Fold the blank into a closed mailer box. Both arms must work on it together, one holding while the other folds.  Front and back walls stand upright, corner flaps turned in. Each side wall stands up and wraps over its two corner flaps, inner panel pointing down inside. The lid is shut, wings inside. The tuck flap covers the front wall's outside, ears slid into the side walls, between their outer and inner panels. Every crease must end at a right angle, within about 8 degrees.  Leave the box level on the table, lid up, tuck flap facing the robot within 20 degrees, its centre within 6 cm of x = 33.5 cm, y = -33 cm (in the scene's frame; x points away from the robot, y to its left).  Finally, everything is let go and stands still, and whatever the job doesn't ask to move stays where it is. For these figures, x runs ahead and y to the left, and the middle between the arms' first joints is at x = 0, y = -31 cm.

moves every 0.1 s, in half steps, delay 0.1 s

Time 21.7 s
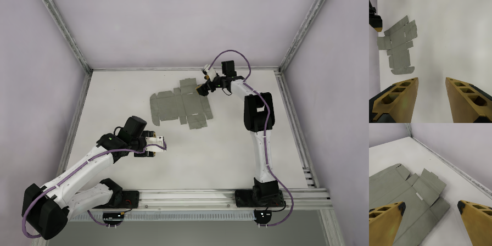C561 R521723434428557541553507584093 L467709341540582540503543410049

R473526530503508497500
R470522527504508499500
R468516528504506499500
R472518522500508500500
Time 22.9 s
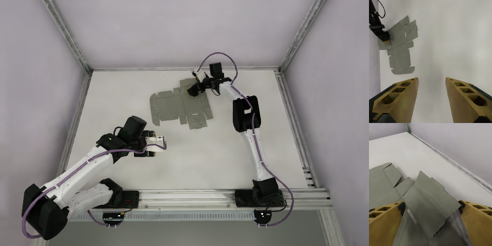C561 R509733441428557540552506585093 L467709341541582540503543410049

R491516510497508497500
R491508506497506499500
R493500503498502501500
R497498503498504501489
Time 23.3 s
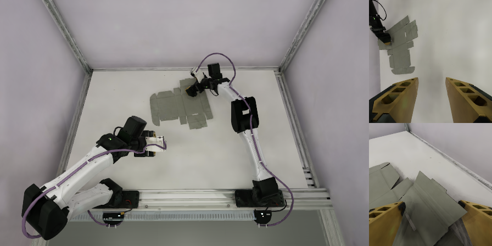C561 R507734442428557540552506585093 L467709341541582540503543410049

R499500503498504501489
R500504500498504501493
hold
hold
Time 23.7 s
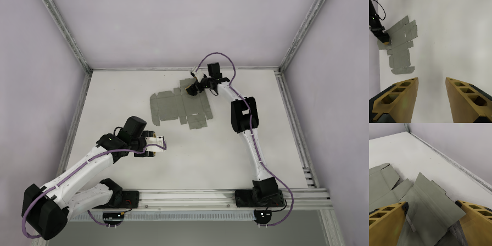C561 R507734442428557540552506585083 L467709341541582540503542410049

hold
R498504501498504501492
R500504500498504501492
R500502500498504501495
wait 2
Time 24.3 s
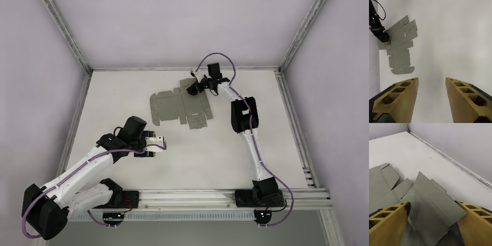C561 R507734442428557540553507585075 L467709341540582540503542409049

hold
R499500503502502499491
R499496503502502499491
R498492505504502500495
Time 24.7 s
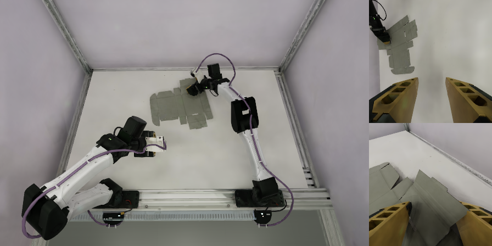C561 R507735441428557539553508584068 L467709341540582540503542409049

R498492505
R498492505
R499490507
R499488507504502500492
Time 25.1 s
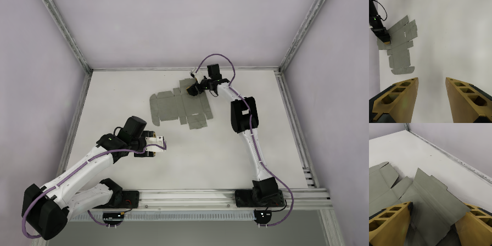C561 R507736441428557539553509584066 L467709341540582540503542409049

R500488506504502500492
R500490506504500499495
R500490506
R500490506
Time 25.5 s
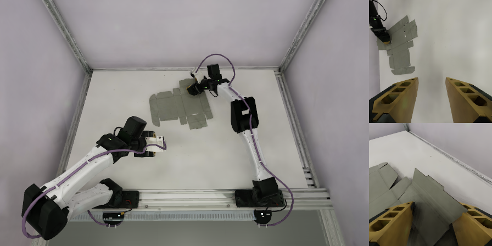C561 R507736441428557540553508584058 L467709341540582540503542409049

R500488506
R500488506504500499491
R500488506504500499491
R500488506504500499495
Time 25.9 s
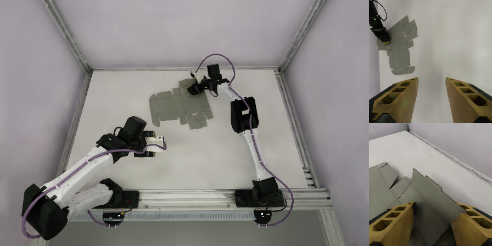C561 R507736441428557540553508584052 L467709341540582540503542409049

R500488506
R500490506
R500488506
R501492504502500499492
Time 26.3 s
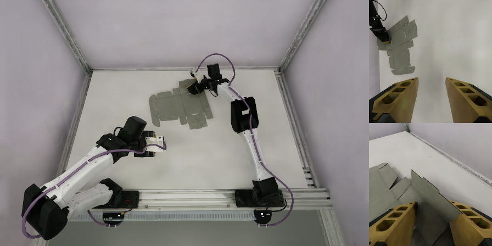C561 R507735442428557540553508584050 L467709341540582540503542409049

R501498502500500500492
R501498502500500500495
hold
hold
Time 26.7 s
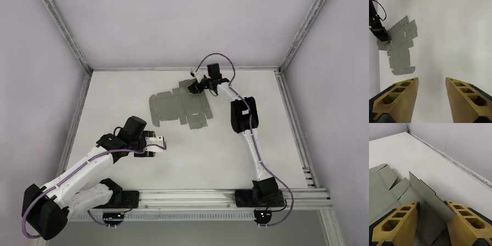C561 R507735442428556540553508584042 L467709341540582540503542409049

hold
R502498499500500500491
R502502499499500498491
R501504497499500498495
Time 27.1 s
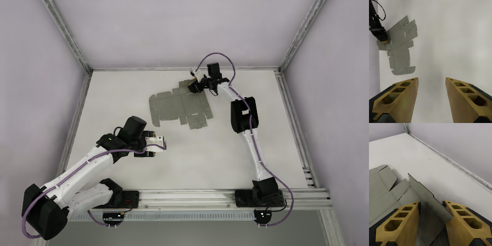C561 R507734442428556541553507584036 L467709341540582540503542409049

R501504497
R502504499
R502504499
R502504499499500498492
R502504499499500498492
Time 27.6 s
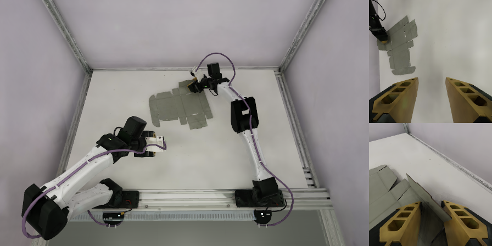C561 R507734442428556541553507584032 L467709341540582540503542409049

R501504497499500498495
R501506497
R503506497
R503506497
